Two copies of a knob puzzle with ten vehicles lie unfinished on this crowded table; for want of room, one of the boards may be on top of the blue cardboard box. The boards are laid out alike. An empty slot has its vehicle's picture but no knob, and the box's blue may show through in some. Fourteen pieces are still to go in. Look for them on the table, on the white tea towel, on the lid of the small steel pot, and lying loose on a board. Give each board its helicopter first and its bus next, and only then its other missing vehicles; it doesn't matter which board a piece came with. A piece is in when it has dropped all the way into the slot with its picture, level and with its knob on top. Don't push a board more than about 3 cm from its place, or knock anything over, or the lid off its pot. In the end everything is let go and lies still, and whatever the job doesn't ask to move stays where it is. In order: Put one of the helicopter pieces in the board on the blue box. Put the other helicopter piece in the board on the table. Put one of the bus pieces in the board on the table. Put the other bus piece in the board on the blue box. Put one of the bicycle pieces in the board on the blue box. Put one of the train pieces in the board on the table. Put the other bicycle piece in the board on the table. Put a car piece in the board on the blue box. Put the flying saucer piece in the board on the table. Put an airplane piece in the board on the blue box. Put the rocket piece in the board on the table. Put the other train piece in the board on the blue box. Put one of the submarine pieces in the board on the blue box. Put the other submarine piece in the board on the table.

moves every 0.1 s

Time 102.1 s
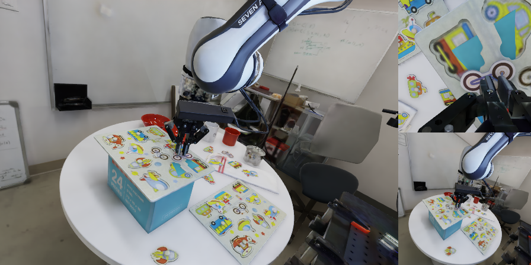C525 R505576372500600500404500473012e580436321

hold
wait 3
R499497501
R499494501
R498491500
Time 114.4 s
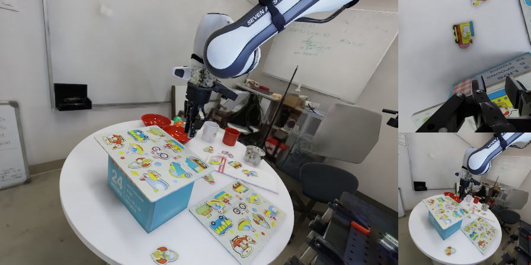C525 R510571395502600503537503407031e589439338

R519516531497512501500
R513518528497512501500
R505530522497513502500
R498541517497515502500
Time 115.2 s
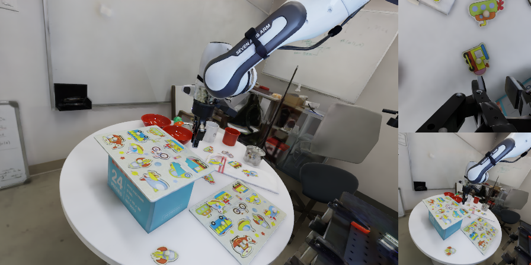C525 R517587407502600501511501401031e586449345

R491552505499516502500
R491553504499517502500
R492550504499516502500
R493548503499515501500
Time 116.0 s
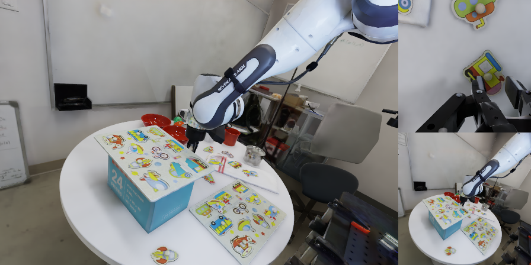C525 R516610408502600501485501401031e579465349

R495522502499507502500
R496520501499506501500
R496519501499506501500
R496519500499506501500
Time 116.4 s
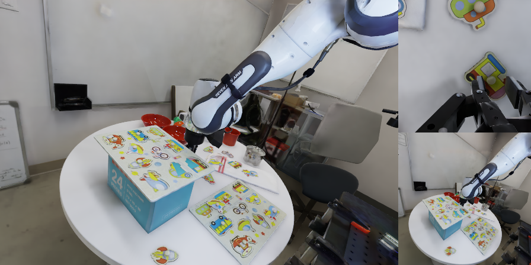C525 R516613408502600501480501402031e578469349

R496519500499505501500
R496519499499505501500
R497517500499504502500
R497514500499504502500
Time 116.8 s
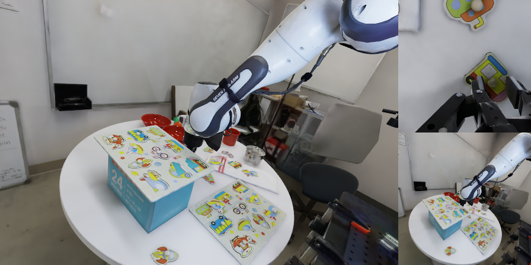C525 R516616408502600501477502403031e577471349

R497512500499503501500
R498510499
R497509499
R498509498
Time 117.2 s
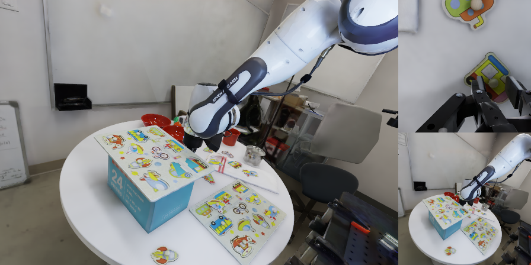C525 R515617408501600501475501403031e577472349

R498508499
R499506500
R499503500
hold
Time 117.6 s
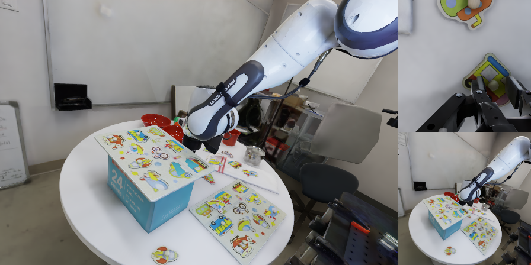C525 R515619408501600500474501403031e577474350

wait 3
R502499499
R502499499
R502499499
R502499499
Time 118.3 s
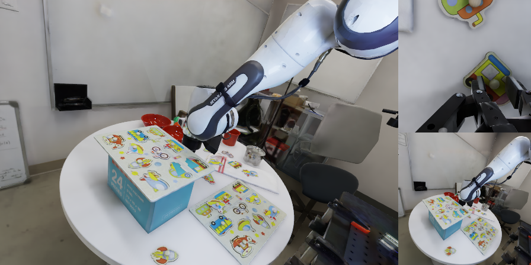C525 R515619408501600501474501403031e577474350

R501499499
R501499499
R501499499
R501499499
R501499499
R501499499
R501499499
R501499499
R501499499
R501499499499500500470
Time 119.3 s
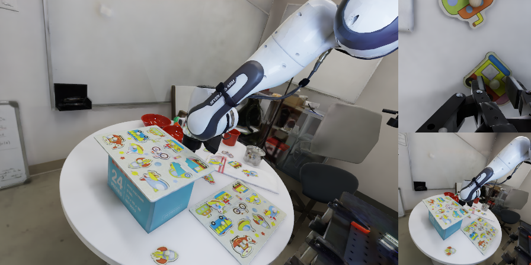C525 R515619408501600501475501403029e577474350

R501499499499500500470
R501499499499500500473
R501499499499500500484
R501499499499500500490
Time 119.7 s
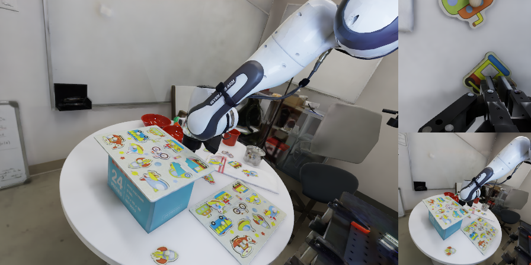C525 R515619408501600500475501403011e577474350

R501499499499500500490
R501499499500500500490
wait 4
R500493500
R499486500
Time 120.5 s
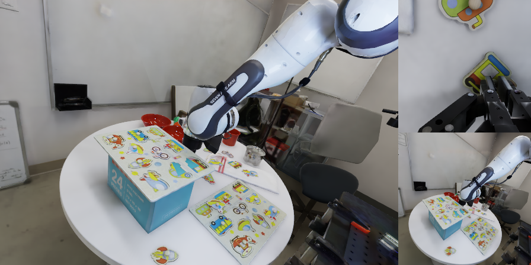C525 R515618408501600500475500403011e577472349

R506475499500498500490
R513465498500497500490
R527465495499496500490
R538468493499496500490
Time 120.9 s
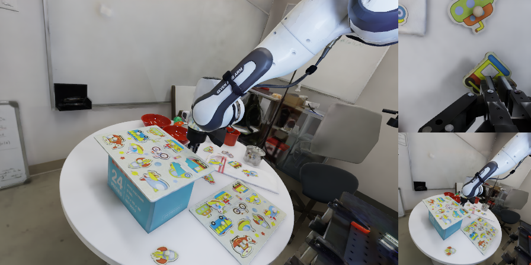C525 R519610408501600500477500403011e579465349

R544473491499496500490
R547478490500496500490
R546482490501496501490
R544485490502495502490
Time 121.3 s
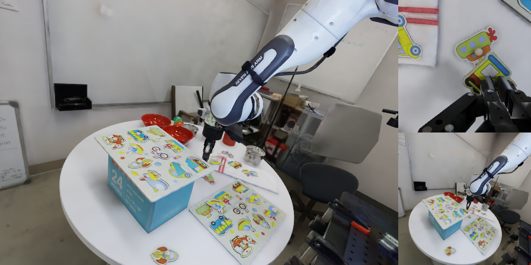C525 R533604406502600498480498402011e586455349

R544487491503495502490
R545488492503495502490
R544488493503495502490
R544490494503495502490
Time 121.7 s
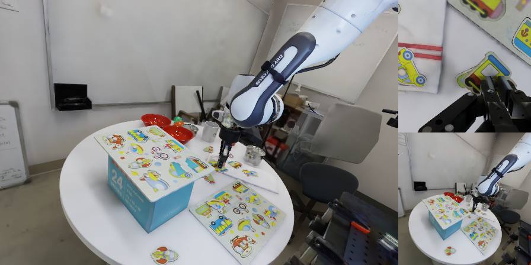C525 R548602403502600498484498401011e593447349

R544491495503495502490
R542493495503495502490
R541499495503495502490
R540505496503495502490
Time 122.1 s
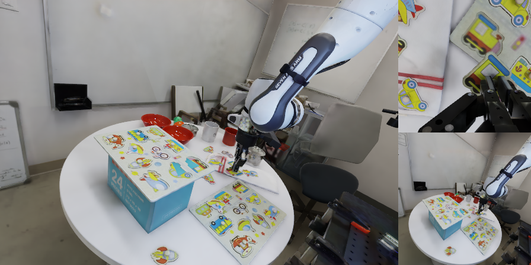C525 R562601401503600498487498401011e599443349

R537509497503495502490
R524507500503496502490
R514512503503496502490
R506515505503496502490
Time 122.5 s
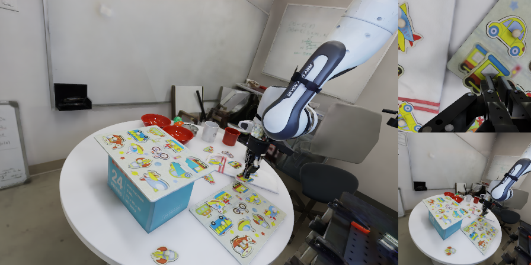C525 R572604398502600497490498400011e603443351

R502519507503496502490
R500522508503497502490
R500523509503497502490
R498519510503498502490
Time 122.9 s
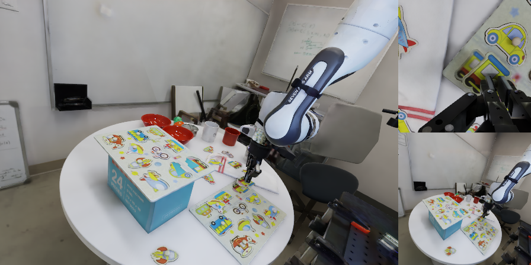C525 R574608397502600497493497400011e603445353

R496517512503497502490
R494516513504497502490
R493516514504497502490
R493518514504497502490
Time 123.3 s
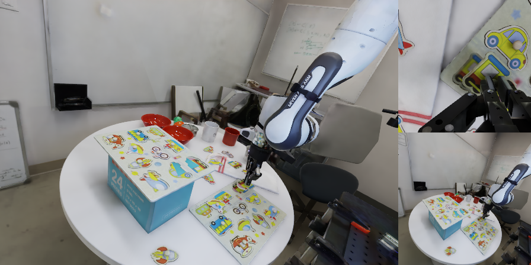C525 R575610396502600497494497400011e603447354

R493519515503497502490
R494517515503497502490
R494514515503498502490
R493511515504498502490
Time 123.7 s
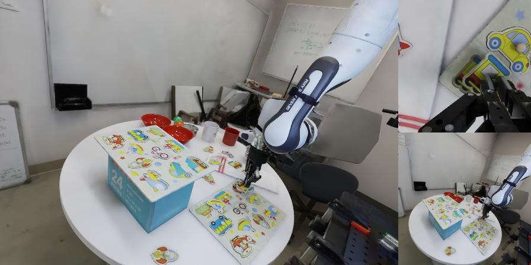C525 R575612396502600497495497400011e602448355

R493509514504498502490
R492508514504498502490
R493508514503499501490
R495508511
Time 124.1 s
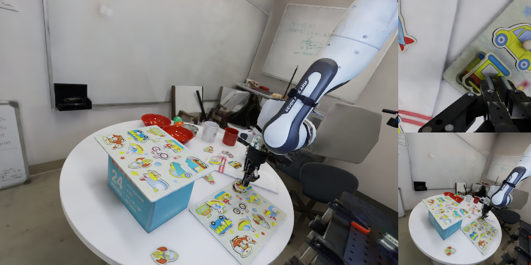C525 R574613398501600499497499400011e602450356

R497507508
R499505505
R500502502
hold
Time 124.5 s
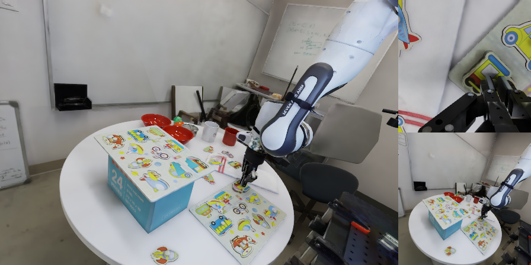C525 R573615400501600500497500400011e601452357

R500497500
R500497499
R500497499
R501497498
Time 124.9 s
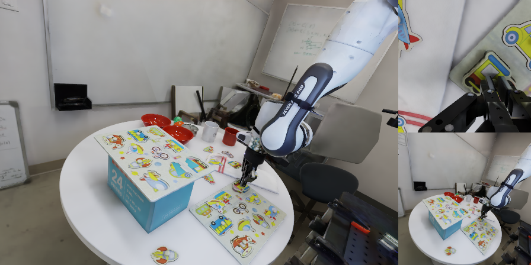C525 R573615400501600500497500400011e601452357

R501497499
R501497499
R501497499
R501497498
R501497498
R501498498
R501498498
R501499497
R501499498
R501499498
hold
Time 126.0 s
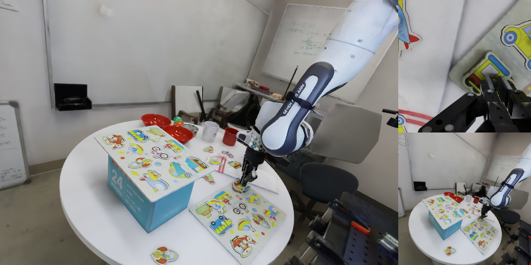C525 R573615400501600500497500400011e601451357

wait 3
R500503500500499500490
R500506501500498500490
R499506501
R499507501
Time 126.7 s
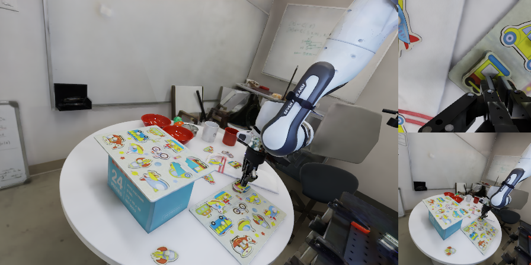C525 R573615400501600500497500400011e601451357

R499508501
R500508501
R500508501
R500508501
R499509501
R499509501
R499509502
R498508503
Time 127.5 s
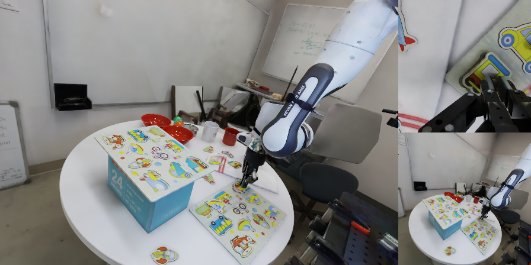C525 R574616399501600499498499400011e601452357

R497506505
R497505506
R497504506
R498504505
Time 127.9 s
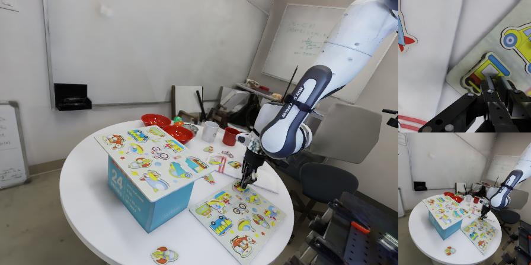C525 R573617399501600499498499400011e601453358

R498504504
R498503503
R498502503
R498502503
R498502503
R498502503
R499502502
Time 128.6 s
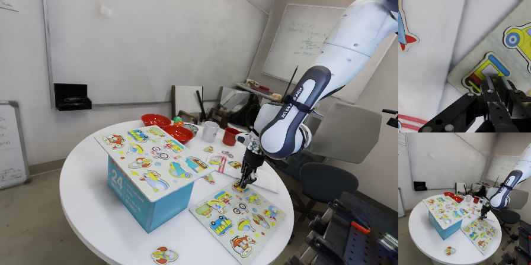C525 R573617400501600500498500400011e601454358

R499502501
R500502500
hold
hold
hold
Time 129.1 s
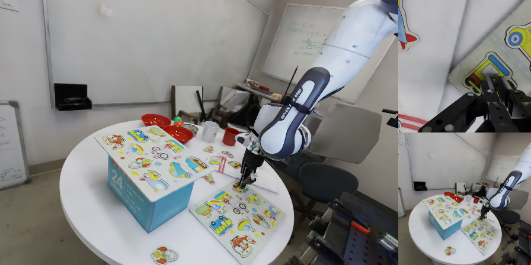C525 R573618400501600500499500400011e601454358

R500500500500500500520
R500500500500500500520
R500500500500500500519
R500499500500500500509
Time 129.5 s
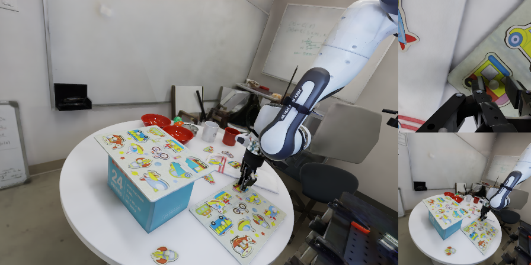C525 R573618400501600500499500400031e601454358

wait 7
R500492500
R500486500
R500474507500502500500
R500463513500504500500
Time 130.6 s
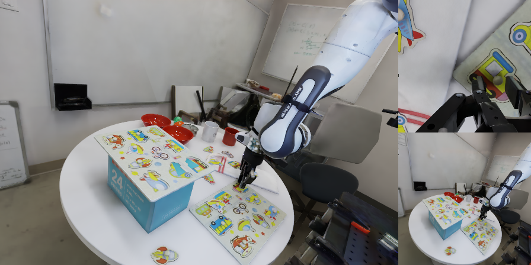C525 R572616402500600502499502400031e601453358

R502464524499505500500
R504468531497506499500
R503474538497507499500
R501484527496506500500
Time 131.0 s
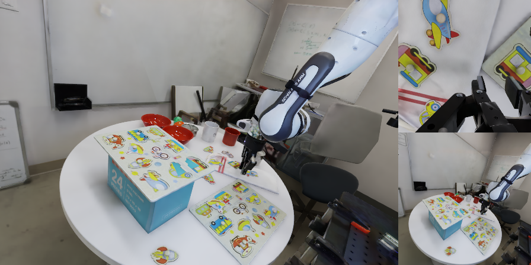C525 R573607413501600504495504400031e604449356

R498491528496505500500
R496495530496505501500
R495497537496505501500
R495501529496504501500
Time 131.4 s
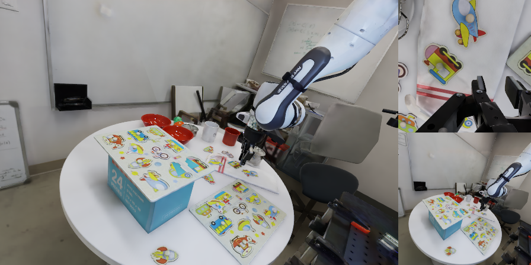C525 R573603424502600504491504401031e606450358

R495505532496504501500
R495507534496505501500
R494507540495505501500
R494507531496504502500
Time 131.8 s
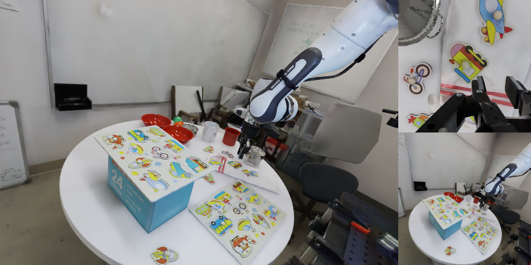C525 R573603434502600504487504401031e606454361

R494508534496505502500
R494509537496505502500
R493509543496505502500
R494509533496504502500
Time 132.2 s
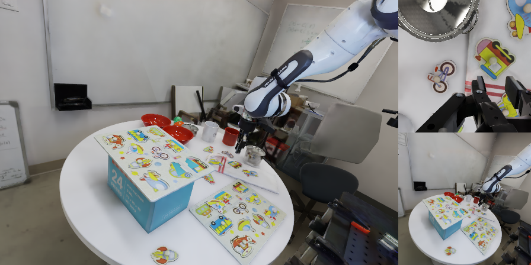C525 R572603446502600504484504401031e607460364

R494511535496505502500
R494513534495505502500
R494513535496505502500
R494513533496505502500
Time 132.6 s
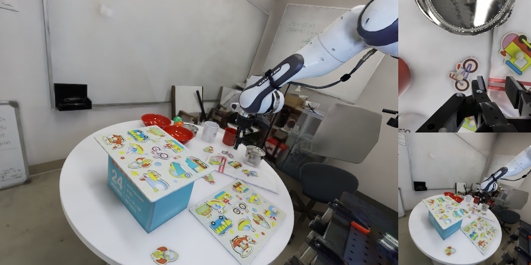C525 R572604456503600503481504402031e607468367

R495512524496504503500
R495514519496504503500
R496514515496504503500
R496514512496503502500
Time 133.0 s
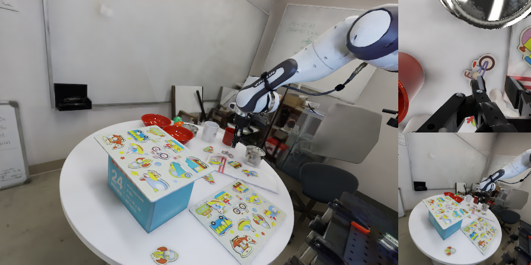C525 R571606462503600503479504402031e606475369

R497513510496503502500
R497512509496503502500
R498511508497504503500
R498511508497504503500
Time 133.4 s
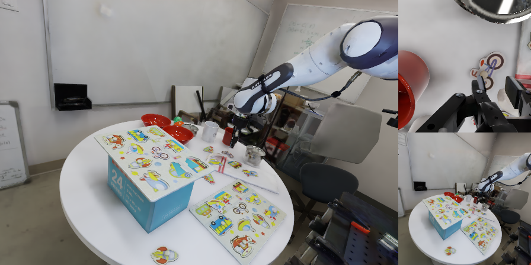C525 R570608465503600503478504403031e606480370

R499510507496504502500
R500509504496504502500
R499507502496503502500
R500506500497503502500
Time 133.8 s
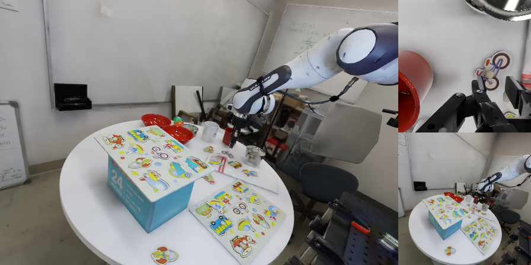C525 R570610467503600503477504403031e606483370

R500504499496503502500
R500504498496503502500
R500504498496503502500
R500503499497503502500
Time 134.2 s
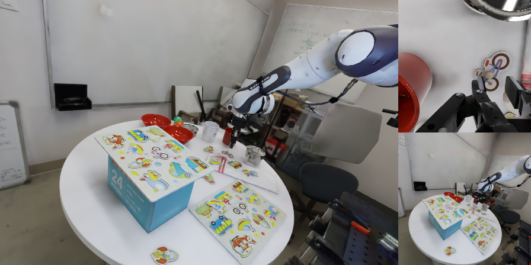C525 R570610466502600501476502403031e606484370

R500503499498502502500
hold
hold
hold
